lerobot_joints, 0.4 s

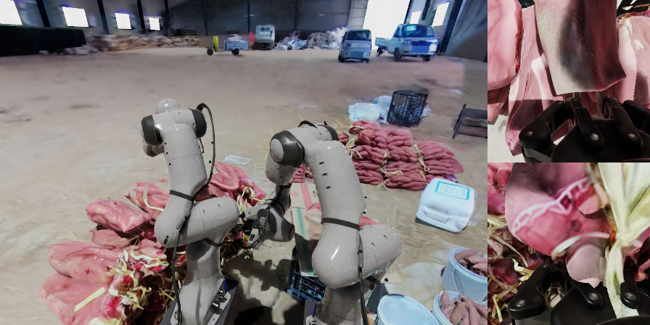R joints 42 36 2 -134 148 118 23, 358 264 62, 27 90 -33, 87 -38 -31, 63. L joints 43 32 -4 -97 -10 103 -25, 458 535 162, -21 -43 -88, -92 39 3, 32. Camera -520 -73 883, 86 25 -45, 28 -96 0
{"right_j1.pos": 41.7, "right_j2.pos": 35.5, "right_j3.pos": 2.0, "right_j4.pos": -134.4, "right_j5.pos": 148.0, "right_j6.pos": 118.4, "right_j7.pos": 22.6, "right_grip.pos": 71, "left_j1.pos": 42.8, "left_j2.pos": 32.2, "left_j3.pos": -3.8, "left_j4.pos": -96.7, "left_j5.pos": -10.0, "left_j6.pos": 102.5, "left_j7.pos": -25.3, "left_grip.pos": 37}

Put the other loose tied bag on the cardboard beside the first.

{"right_j1.pos": 41.4, "right_j2.pos": 28.9, "right_j3.pos": 3.2, "right_j4.pos": -136.4, "right_j5.pos": 148.6, "right_j6.pos": 123.2, "right_j7.pos": 23.9, "right_grip.pos": 71, "left_j1.pos": 43.1, "left_j2.pos": 28.8, "left_j3.pos": -4.9, "left_j4.pos": -98.7, "left_j5.pos": -12.5, "left_j6.pos": 97.9, "left_j7.pos": -24.9, "left_grip.pos": 38}
